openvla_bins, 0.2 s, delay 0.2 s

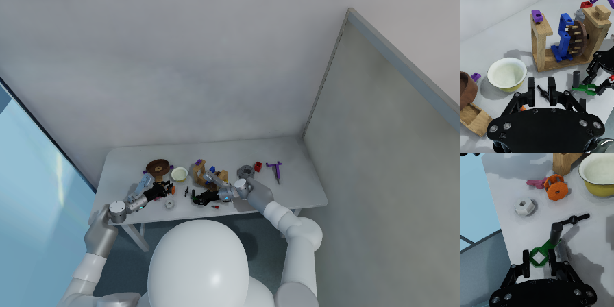R -163 230 1203, -88 25 40, 22 -54 81, 25. L -293 148 1149, 64 -37 68, 75 52 -42, 15. Camera 1142, 1 -63 -78

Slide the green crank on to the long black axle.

146 131 124 105 138 169 0 128 128 128 128 128 128 51
